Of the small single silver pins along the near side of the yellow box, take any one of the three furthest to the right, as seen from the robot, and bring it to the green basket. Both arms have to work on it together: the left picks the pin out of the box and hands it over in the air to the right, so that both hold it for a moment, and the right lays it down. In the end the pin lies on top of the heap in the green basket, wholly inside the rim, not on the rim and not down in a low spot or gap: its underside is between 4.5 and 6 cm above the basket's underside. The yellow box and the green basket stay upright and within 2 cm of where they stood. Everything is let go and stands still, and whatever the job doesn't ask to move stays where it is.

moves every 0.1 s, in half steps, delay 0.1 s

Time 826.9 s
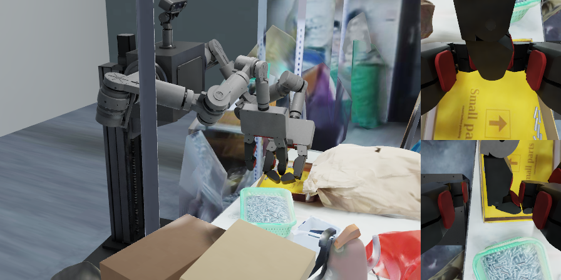C520 R559700709511595527593500463106e500620635 L571712692475573437408503540002e554659807 E500530

R501504504e497508514
R501504504
R501502504
R501502504
R501502504
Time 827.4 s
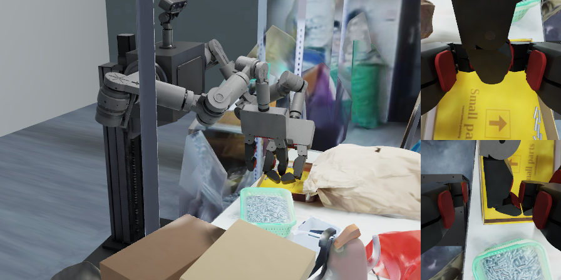C520 R559701709511595527593500463106e500621637 L571712692475573437408503540002e554659807 E500530

R501504504
R501504504
R501502504
hold
hold
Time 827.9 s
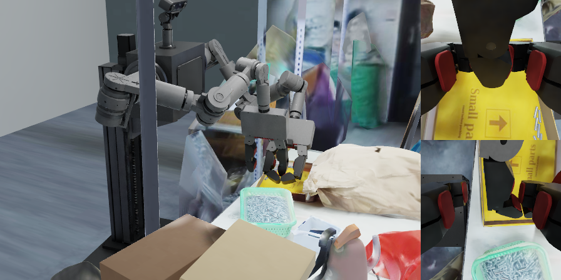C520 R559703710511595528593500464106e500621637 L571712692475573437408503540002e554659807 E500530

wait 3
L499498498
hold
L499498498
L497498497
L499496496
L499496496
hold
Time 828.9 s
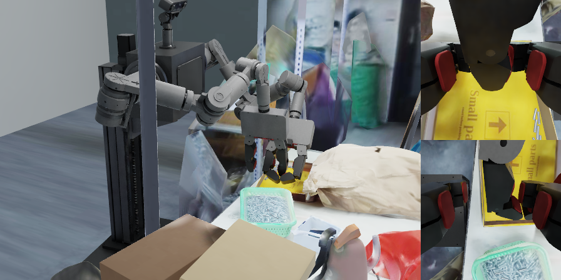C520 R559703710511595528593500463106e500621637 L570712692475573437408503540002e555659806 E500530

hold
hold
hold
hold
L497498499
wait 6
L499498498
hold
L499496498
hold
hold
hold
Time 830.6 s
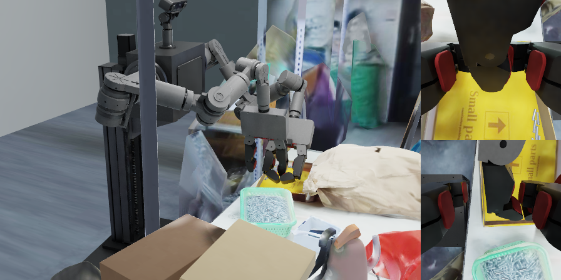C520 R559703710511595528593500463106e500621637 L570711691475574437408503540002e555659806 E500530

hold
hold
L499498498
hold
L499498498
L499498498
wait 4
L497498499
hold
L499498498
L499496498
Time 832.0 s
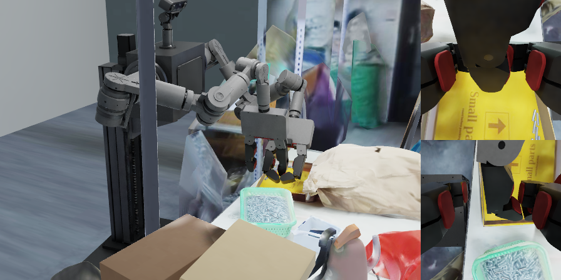C520 R559702710511596527593499463106e500621637 L570711691475574437408503540002e555659806 E500530

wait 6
L499498498
hold
hold
hold
hold
hold
R497492493
R494484485
R492480479
R495488487
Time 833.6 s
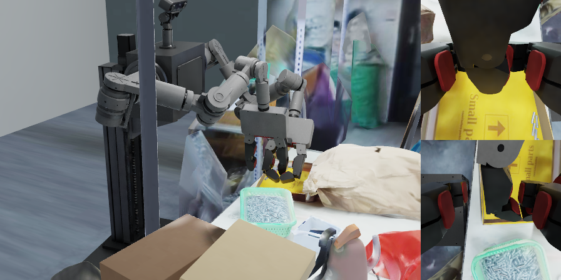C520 R559700708512595528593499464106e500621635 L569710690475573437408503540002e555659805 E500530

R495488487
R494482483
R492480479
R495488487
R495486487
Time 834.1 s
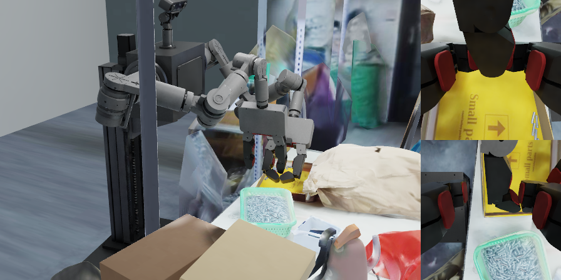C520 R557697705511595528593500464106e501621632 L569710690475573437408503540002e555659805 E500530

R493482481
R492480478e499508496
R495488487e498510505
R500496496
hold
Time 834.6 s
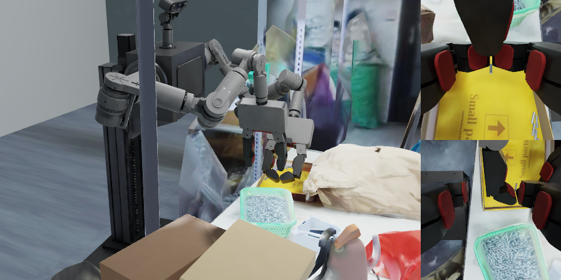C520 R556693701512595528593499463106e501622631 L569710690475573437408503540002e555659805 E500530

hold
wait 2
R496492491
R492482484
R492482484
R493484481
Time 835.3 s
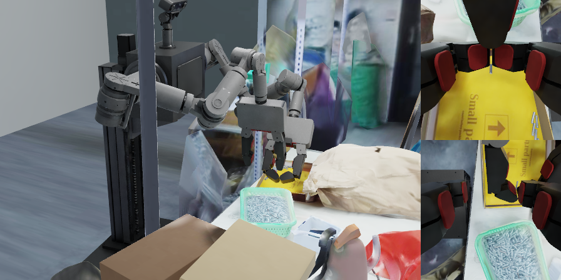C520 R555691700511595528593499464106e501622630 L569710690475573437408503540002e555659805 E500530

R494484479
R493484477e499512496
R492484479e498514501
R494486479504500499500
R493486477507500497500
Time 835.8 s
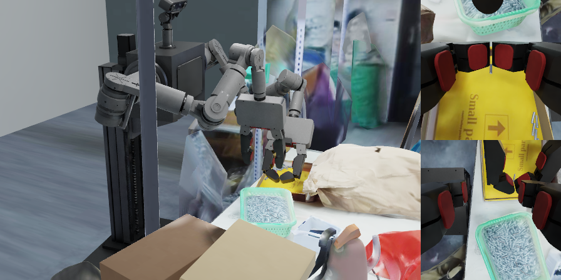C520 R553686695512595529593499464106e501624628 L569710690475573437408503540002e555659805 E500530

R493486475507500497500
R493486475506500498500e493524488
R495490481e494520502
R496492482506500498500
R496490482507500497500
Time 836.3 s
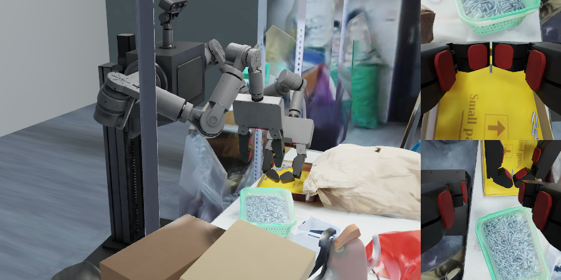C520 R552683689514593534593499464106e499629623 L569710690475573437408503540002e555659805 E500530

R495492481507502497500
R497494482507502497500
R496494484506500500500
R496494484506500500500e494518502
R497496493e494516513
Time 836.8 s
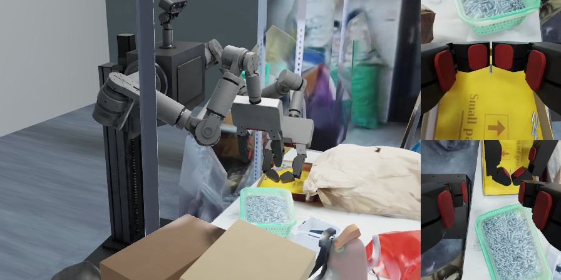C520 R551681685516590540593500463106e498634619 L569710690475573437408503540002e555659805 E500530

R497500493502500499500
R496496491504500499500
R498496490506500498500
R498498490
R497496493504500499500
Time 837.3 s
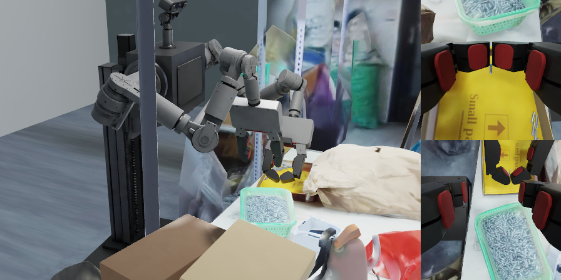C520 R550680683517589543593500463106e496637618 L569710690475573437408503540002e555659805 E500530

R497496493
R499498492504500499500
R500498494e495514504
R498498494504500499500e495512508
hold
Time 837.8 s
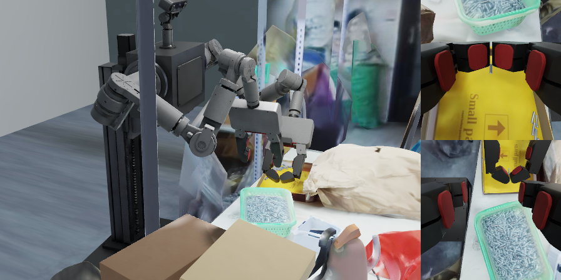C520 R550679681518587545593500463106e496639617 L569710690475573437408503540002e555659805 E500530

R499500496
R499500496502500499500
R499498496
R498498494502500499500
R500498494
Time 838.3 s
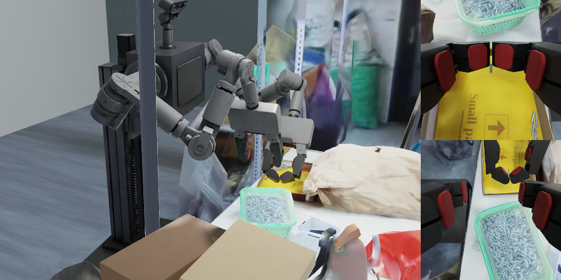C520 R550679680519586547593500463106e495641617 L569710690475573437408503540002e555659805 E500530

R500500496504500499500
R499498496
R498500494
R498498494502500499500
R499498496
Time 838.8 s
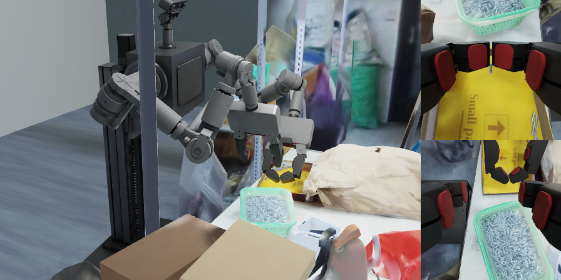C520 R550679679520585549593500463106e494642616 L569710690475573437408503540002e555659805 E500530

hold
hold
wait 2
R498502501500498500500e499502496
R489504504497490499500e502496493
R478508508496478500500e505488490
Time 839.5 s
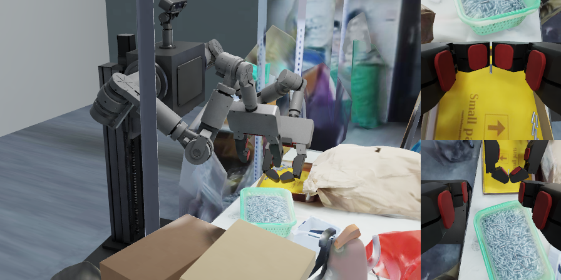C520 R548680679518585549594499466106e494641615 L569710690475573437408503540002e555659805 E500530

R464514511492466501500e507478485
R453520511490458502500e510470481
R442522505488452502500e512464476
R435524497489448504500e513456472
R429524486489444506500e512450470
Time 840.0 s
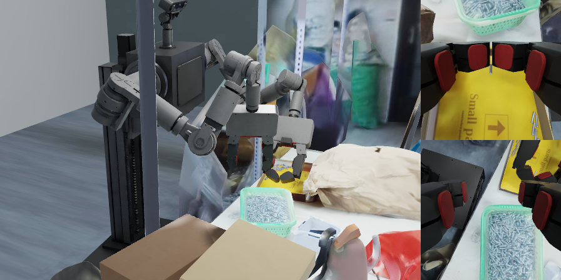C520 R535685681498590544600500505106e496634610 L569710690475573437408503540002e555659805 E500530

R426522474491446510500e511442468
R425514464496448512500e510436464
R430504456501452515500e506432464
R439496450504458516500e504428464
R453484449509466514500e499424464
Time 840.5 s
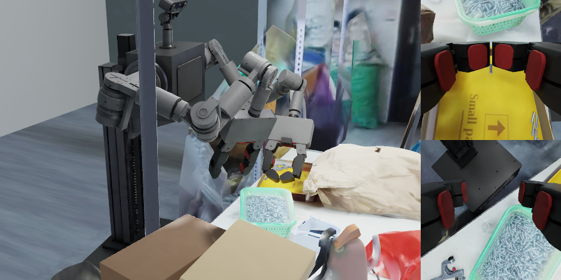C520 R516688671469588535586511549106e498619600 L569710690475573437408503540002e555659805 E500530

R469470452515474511500e495422463
R488460456518484508500e491420465
R507450461522490502500e485422467
R529440463526496495500e482422468
R549434466527502488500e478424470
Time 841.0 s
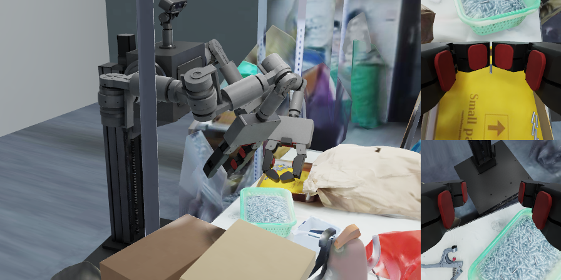C520 R513680660458580542577507563106e496601592 L569710690475573437408503540002e555659805 E500530

R568428464525508482500e475428473
R578422464525510476500e472432476
R586418461523510470500e470438477
R587418459520510467500e471444481
R583422458516510468500e473452485
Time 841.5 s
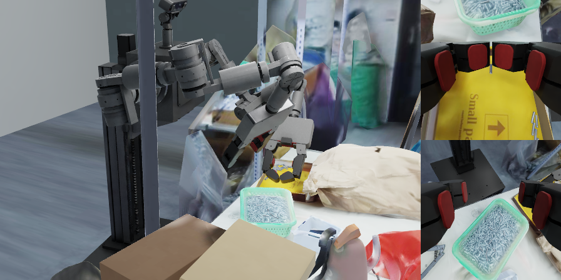C520 R531661651477575562579477557106e489584586 L569710690475573437408503540002e555659805 E500530

R574426459512510470500e476460488
R559436465507508474500e479466489
R543452473506506481500e485476493
R526472484504502488500e493488498
R511488494e498496501
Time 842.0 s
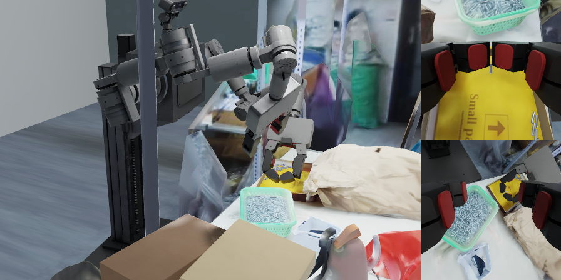C520 R548645641499572569575454548106e484575583 L569710690475573437408503540002e555659805 E500530

hold
hold
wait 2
R499502503e500500500
R493506509503498501500e501504497
R486510520506494504500e506510500
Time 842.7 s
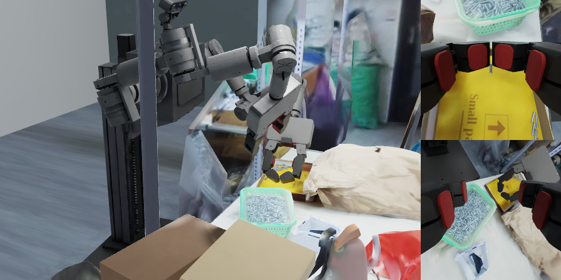C520 R547645642499572570574454548106e484576582 L569710690475573437408503540002e555659805 E500530

R480514533510492505500e508516499
R471520543513490506500e502516493
R466520551517488506500e503520490
R460522558520488507500e503524490
R454520564522488509500e501524487
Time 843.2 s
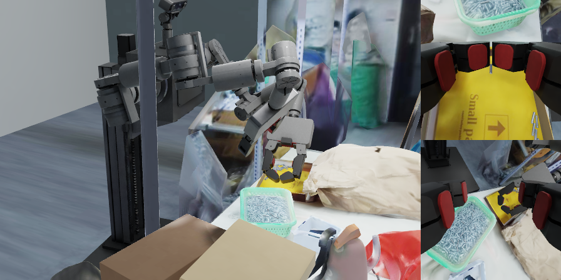C520 R540650653489562578572451549106e486581582 L569710690475573437408503540002e555659805 E500530

R449514568525490510500e502528489
R448510571528492513500e505532490
R448504573533494515500e508538493
R452498571534498517500e509540495
R457492567535502519500e506540493
